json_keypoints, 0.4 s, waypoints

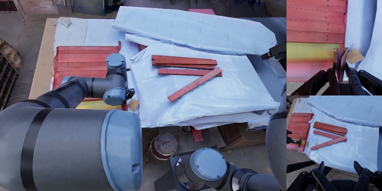R 309 -540 439, 31 23 -92, 15 -97 -19, 88. L 391 23 77, 0 -9 -100, 6 -99 9, 29. Camera -74 85 870, 52 -19 -83, -18 -98 11
{"right": {"points": [271.1, -568.1, 549.7, 300.3, -487.9, 449.7, 316.8, -592.2, 428.8]}, "left": {"points": [391.3, 33.6, 196.7, 392.4, -1.9, 79.5, 389.3, 47.2, 75.0]}}

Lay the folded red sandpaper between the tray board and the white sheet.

{"right": {"points": [271.0, -568.3, 549.7, 300.3, -487.8, 449.9, 316.8, -592.0, 428.7]}, "left": {"points": [518.4, 1.9, 180.7, 518.1, -34.7, 66.0, 518.2, -14.8, 61.5]}}
